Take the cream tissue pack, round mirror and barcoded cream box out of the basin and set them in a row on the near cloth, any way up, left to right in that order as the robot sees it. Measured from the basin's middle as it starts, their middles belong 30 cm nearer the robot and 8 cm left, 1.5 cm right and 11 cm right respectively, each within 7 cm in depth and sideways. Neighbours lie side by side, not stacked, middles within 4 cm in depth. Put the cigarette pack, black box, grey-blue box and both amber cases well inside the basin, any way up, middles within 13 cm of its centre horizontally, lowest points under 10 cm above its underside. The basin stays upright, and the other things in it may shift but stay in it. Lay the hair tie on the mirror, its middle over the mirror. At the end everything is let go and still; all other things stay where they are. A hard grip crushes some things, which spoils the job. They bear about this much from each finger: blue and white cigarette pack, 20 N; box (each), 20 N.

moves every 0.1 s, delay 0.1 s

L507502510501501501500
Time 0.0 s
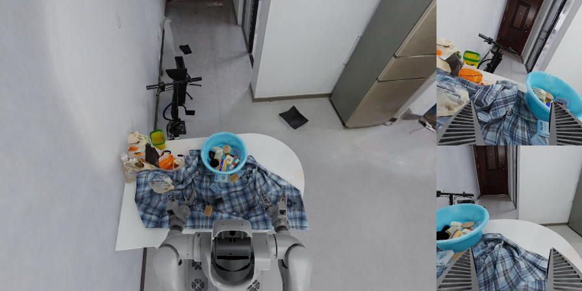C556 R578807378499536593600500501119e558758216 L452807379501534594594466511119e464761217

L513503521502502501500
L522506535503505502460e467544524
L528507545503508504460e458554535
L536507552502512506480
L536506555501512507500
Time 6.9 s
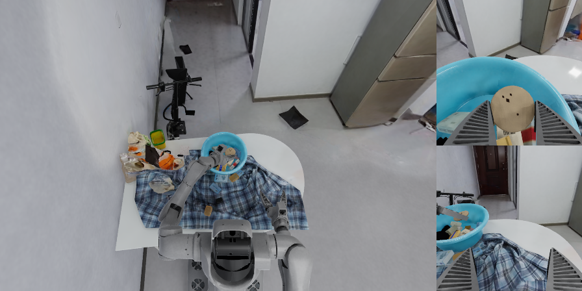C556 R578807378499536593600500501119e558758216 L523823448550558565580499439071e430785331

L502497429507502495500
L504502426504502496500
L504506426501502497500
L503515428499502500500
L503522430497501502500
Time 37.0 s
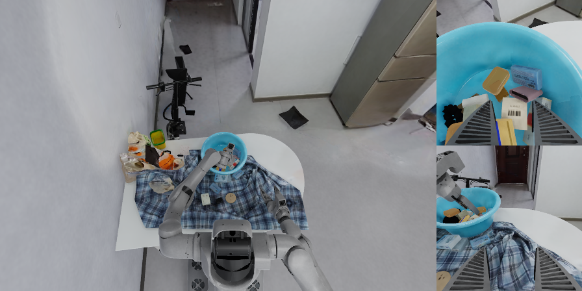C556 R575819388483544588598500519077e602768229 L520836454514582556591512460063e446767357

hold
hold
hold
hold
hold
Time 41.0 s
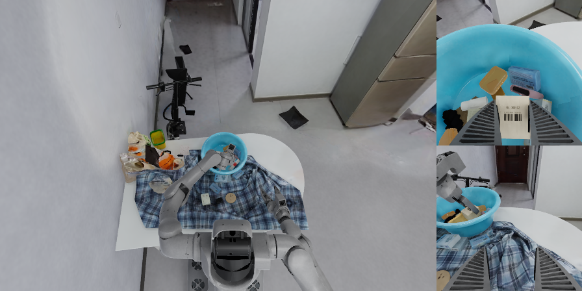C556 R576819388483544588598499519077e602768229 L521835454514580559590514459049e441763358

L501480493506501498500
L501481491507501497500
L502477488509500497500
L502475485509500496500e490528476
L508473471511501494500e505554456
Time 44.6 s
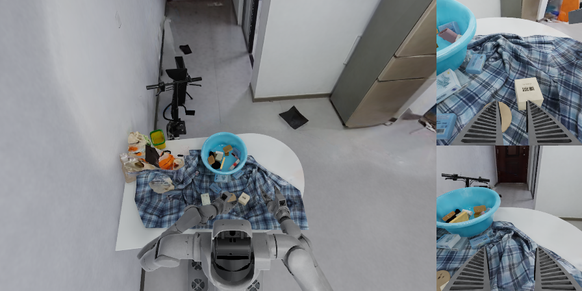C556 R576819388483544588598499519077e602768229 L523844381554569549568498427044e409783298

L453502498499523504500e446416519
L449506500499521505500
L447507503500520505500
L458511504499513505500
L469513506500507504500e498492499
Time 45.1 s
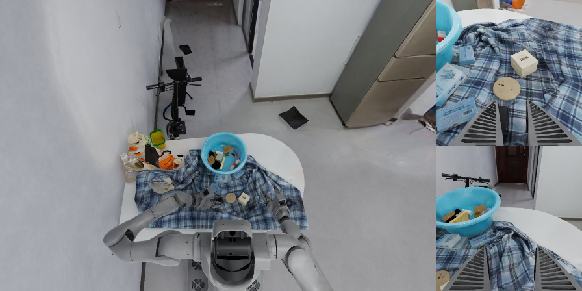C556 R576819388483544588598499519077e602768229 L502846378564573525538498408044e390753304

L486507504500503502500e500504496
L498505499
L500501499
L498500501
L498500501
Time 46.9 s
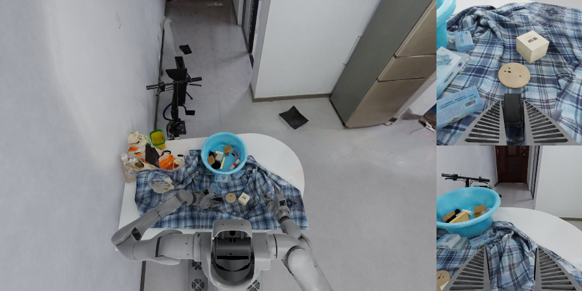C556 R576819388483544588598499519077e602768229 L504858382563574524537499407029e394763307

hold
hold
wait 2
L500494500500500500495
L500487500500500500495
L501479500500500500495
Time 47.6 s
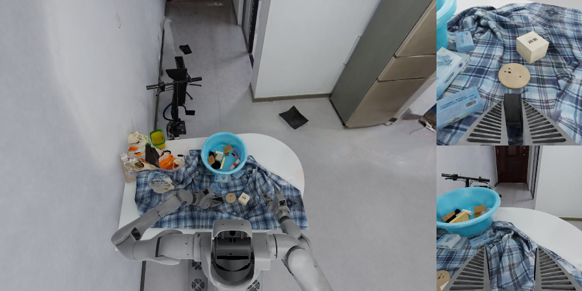C556 R576819388483544588598499519077e602768229 L504855382563574524537499407025e393762307

L501476500500500500495e497495496
L500485500500500500495e498498496
L502497495499500500508
L502500496
L501499498
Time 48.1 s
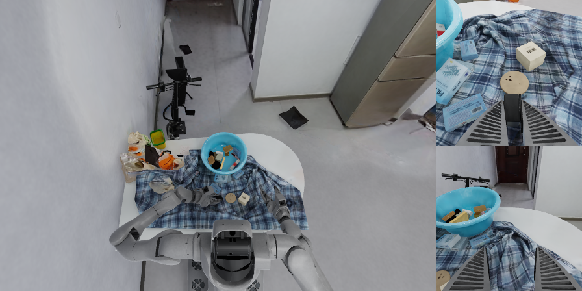C556 R576819388483544588598499519077e602768229 L504849382562574524538499407025e392760306

hold
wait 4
L500488503501500497500
L501475505502499494500
L501465514504496491500
L501459522505494488500
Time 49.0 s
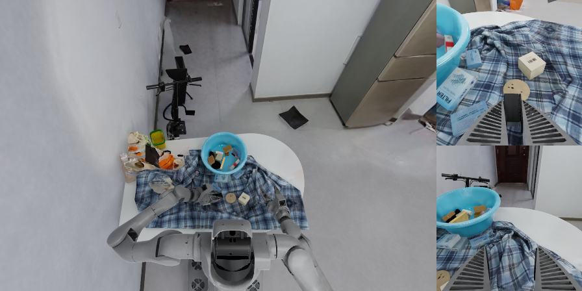C556 R576819388483544588598499519077e602768229 L504839387567568529540499409025e391759304

L501464535505493488500
L499471545505491490500e507520495
L499473557505489492500e512528505
L500478560504488494500
L499483562504488497500
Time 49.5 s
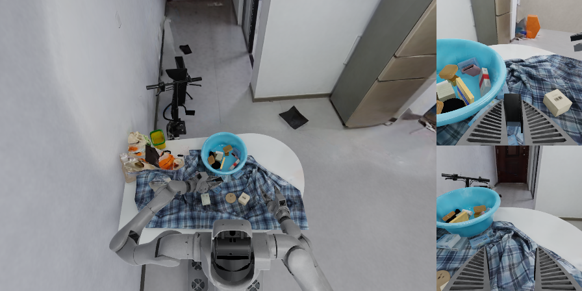C556 R576819388483544588598499519077e602768229 L504825409571554546555499416025e394764304

L500486561503489498500
L499492561501490501500
L498495561499490503500
L498499563497490504500
L499504565496490506500
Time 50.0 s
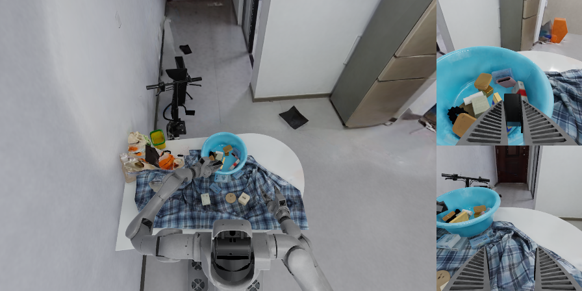C556 R576819388483544588598499519077e602768229 L503825437560557556569499428025e405772321

L500512558495491507500
L501518550493493508500e537494551
L500522533494495506500
L503520519495497504500
L501519508497499503500
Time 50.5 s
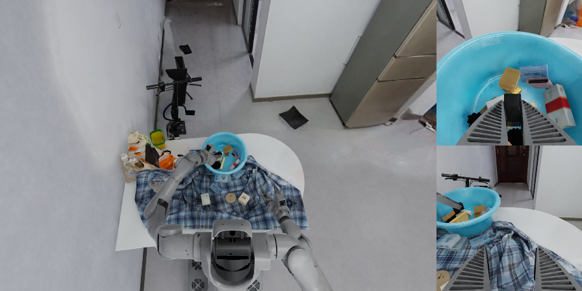C556 R576819388483544588598499519077e602768229 L503837457546570555577500436025e418772340

L499513505
L499506503501500500514
L500502502501500500514
L500501501500500500508
hold
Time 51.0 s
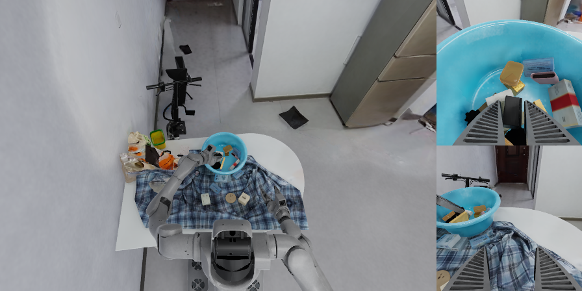C556 R576819388483544588598499519077e602768229 L503840458545570555577500436037e420771342

hold
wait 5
L497489497
L495479493
L493474488503498497500
L492474485505497494500
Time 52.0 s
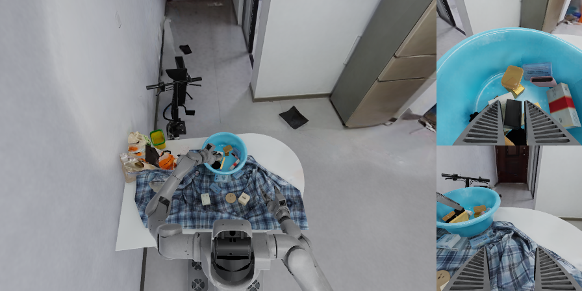C556 R576819388483544588598499519077e602768229 L501831457546567558578501437037e418773337

L491477469505495491540
L490473460505492489540
L494485442502489488540
L499496431500488488537
L505512428496488490525e513534425
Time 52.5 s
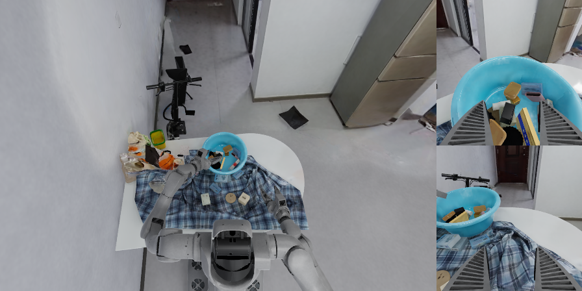C556 R576819388483544588598499519077e602768229 L495816439546552572587491451100e415786312

L507522431492487492509e518526432
L508534442489487495500
L512542451488488496500
L516547471486490498500
L515551488484491501500
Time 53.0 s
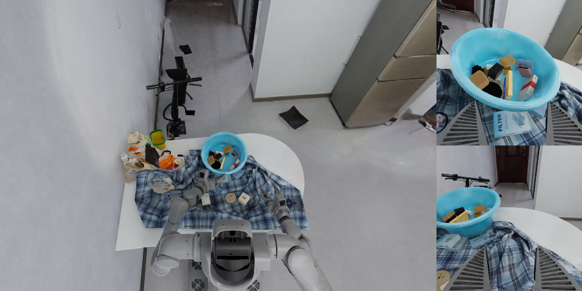C556 R576819388483544588598499519077e602768229 L499832415534561572594477475109e427798290

L514541504487494501500e526509527
L514529512491496501500e512502532
L501514512496497502500
L501502505
hold
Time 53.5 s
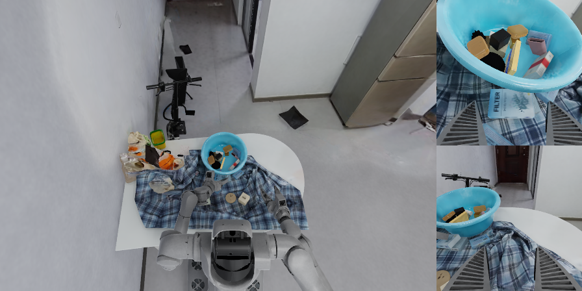C556 R576819388483544588598499519077e602768229 L504846417527571564596477485109e437802297

hold
hold
L503508504
L506515509500501499500
L505518513500501500495
L503519514500500501495e489494516
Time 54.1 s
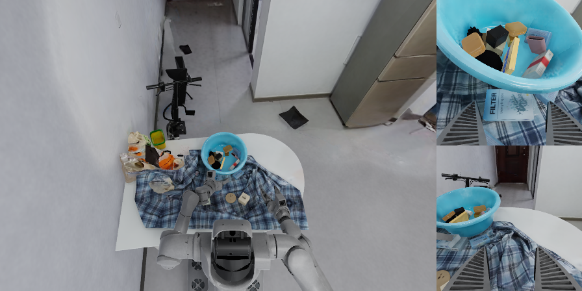C556 R576819388483544588598499519077e602768229 L506851420529572564596476484107e436801299

L503514511500500500495e489494514
L498510509500500500495
L500504505500500500495
L500501502500500500495
L499500501500500501495
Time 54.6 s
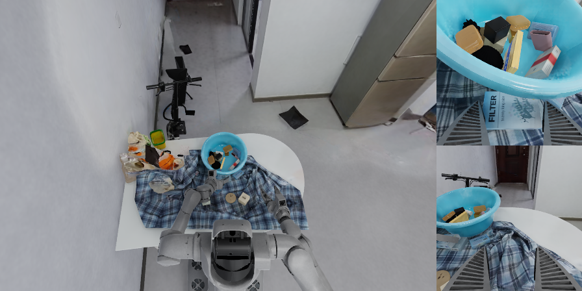C556 R576819388483544588598499519077e602768229 L507855423529572563596476484096e433800304

L499500500500500501495
L500500499500500500495
L500501499500500500495
hold
hold
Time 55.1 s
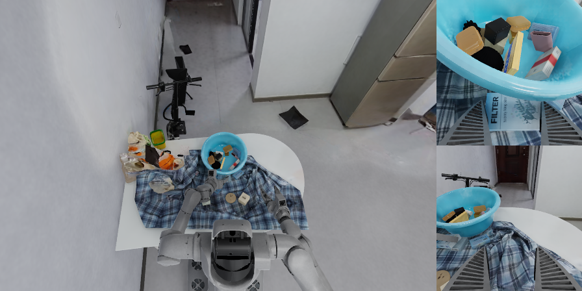C556 R576819388483544588598499519077e602768229 L507855424528572564596476484089e433800303

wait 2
L500495495500500500495
L499489491500500500495
L498483487500500500495
L498480484500500500508
L500488489e496500495
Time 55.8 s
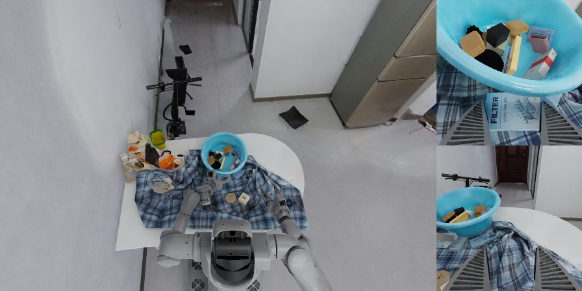C556 R576819388483544588598499519077e602768229 L505849419528572564596477485088e433800301

L502497495e495498500
hold
hold
L500498501
L500498501
hold
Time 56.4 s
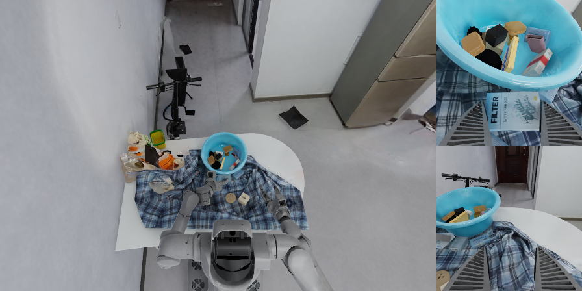C556 R576819388483544588598499519077e602768229 L506848417528572564596476484088e432800299

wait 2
L500491492502500499500
L500483484504500499500
L500481476505501499500
L499480475506501499500
L499476474507501499500
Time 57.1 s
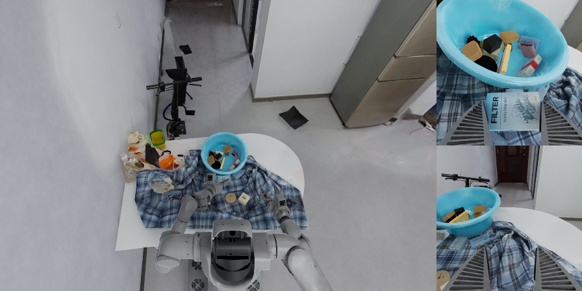C556 R576819388483544588598499519077e602768229 L506839411530566569595476482088e430800292

L499472473507500499500
L501462491508501501500
L503454509509501502500
L504466536509501503500
L505483555507501504500
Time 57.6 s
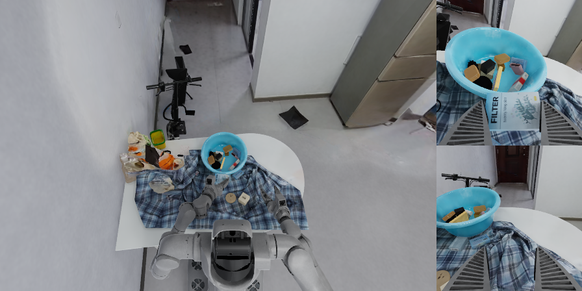C556 R576819388483544588598499519077e602768229 L508821411531555577595480477088e427798290

L501495562505501505500
L502498560504501505500
L501503559502501506500e511492552
L501505561500500507500
L502509560498501507500
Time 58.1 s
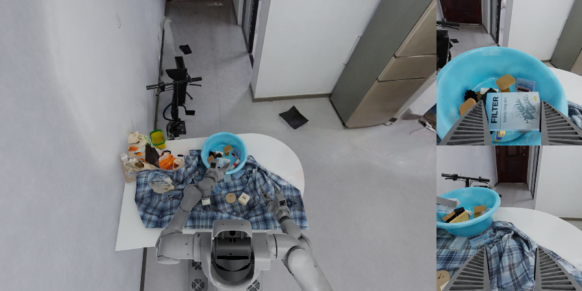C556 R576819388483544588598499519077e602768229 L509823440526555579596490475088e431795315

L502510560497501507500
L499511554495501507500
L500509547495501506500
L500510541495500505500
L501512537494500504500
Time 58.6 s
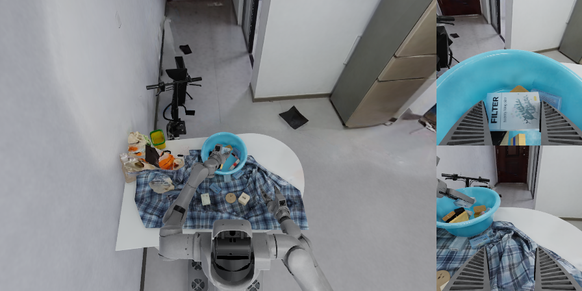C556 R576819388483544588598499519077e602768229 L510830465521564574596498474088e438784340

L501515531494501504500e510467536
L500516527495500503500e510468531
L497514518497499501500
L499512508
L500509501500500501514
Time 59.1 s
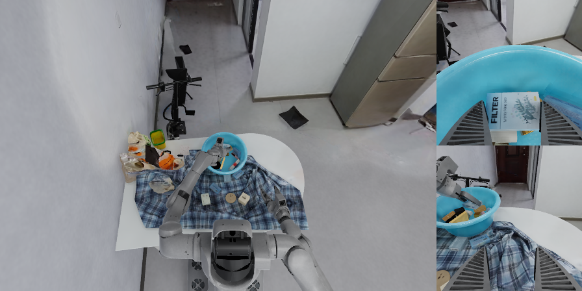C556 R576819388483544588598499519077e602768229 L510838475519570569596499473088e442773352

L499504500500500501514
L499503500500500500509
L499503500
L498503499
L498503499
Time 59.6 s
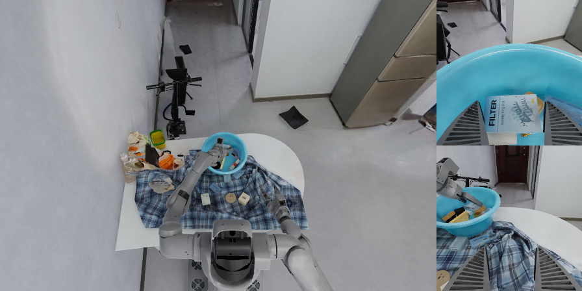C556 R576819388483544588598499519077e602768229 L510838475519570569596500473101e442773352

L499503499
L500502499
hold
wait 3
L499489494
L498478488
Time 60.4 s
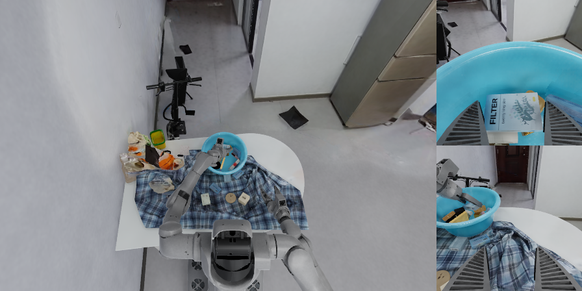C556 R576819388483544588598499519077e602768229 L510838474519570569596500473101e442776349

L502476475504499499460
L505481464508498498460
L508489453508497497479
L507490450508496497500
L509489445507494497500
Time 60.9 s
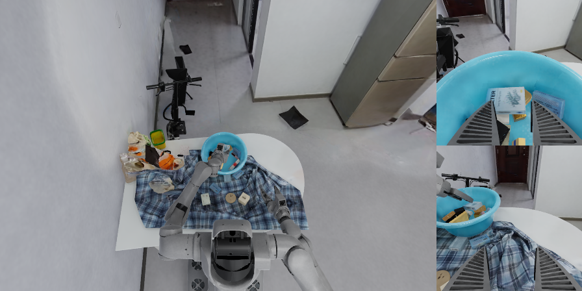C556 R576819388483544588598499519077e602768229 L511827457517561578598501478060e441788334

L508488441506492498500
L512490435504492498500
L511491433502491498500e536529436
L511498432499490498500e550525431
L515507428495491498500
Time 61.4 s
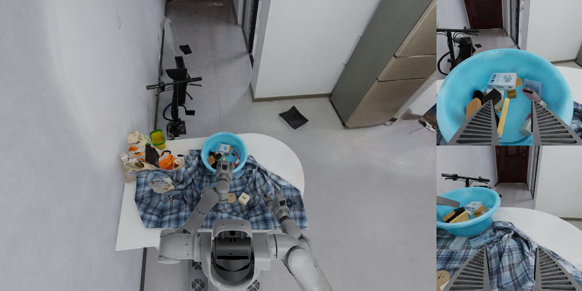C556 R576819388483544588598499519077e602768229 L514821427504554584600502494060e451801309

L512527443492491498500
L510545458489491498500
L504552486488493498500
L502551508488494498500
L501539520491496499500e529494513
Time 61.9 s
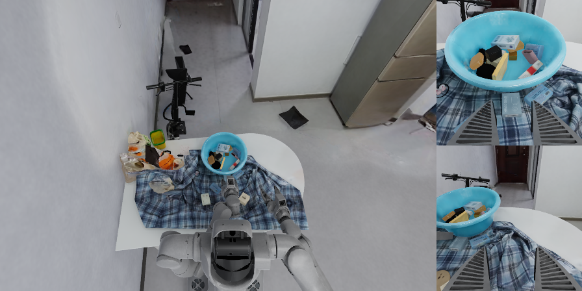C556 R576819388483544588598499519077e602768229 L517842412493568573600501508060e469804291

L503528522493498498500e527493514
L505515510495499498500
L503502504
L501499502
L499499502
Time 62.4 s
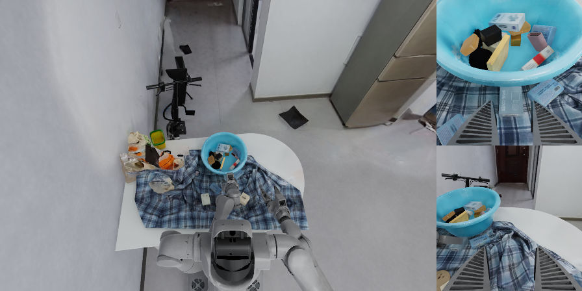C556 R576819388483544588598499519077e602768229 L518849417493573568600500510060e476802295

L499499502
L498499501
hold
hold
hold
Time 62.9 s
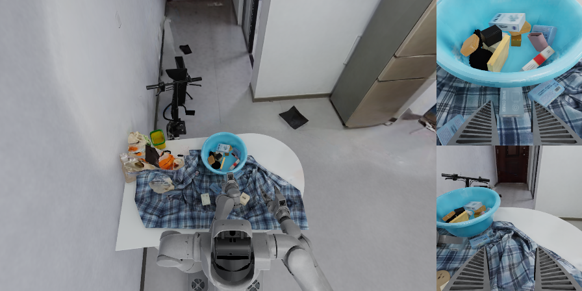C556 R576819388483544588598499519077e602768229 L517849417493573568599500510060e475802296

hold
L499506507
L499513514
L499518517501501500495
L500518517501501499495
L499515512500500500495
L501510508
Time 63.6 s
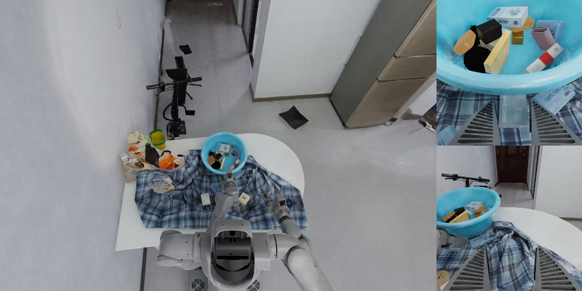C556 R576819388483544588598499519077e602768229 L516857424493573568600500510054e473803300

L502505505500500499495
L501502502500500499495
L501501500500500499495
L502501500500500499495
L502501500500500500495
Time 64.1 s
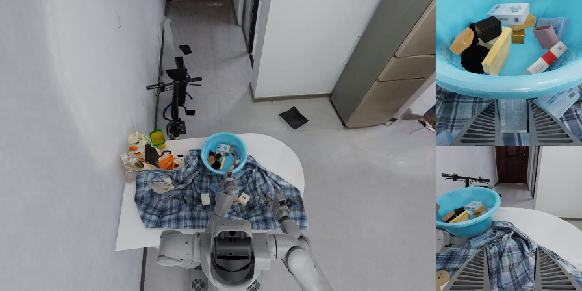C556 R576819388483544588598499519077e602768229 L516858425493573568600500510045e473802301

L502500500
hold
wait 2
L501495494500500500495
L501490489
L500485482500500500495
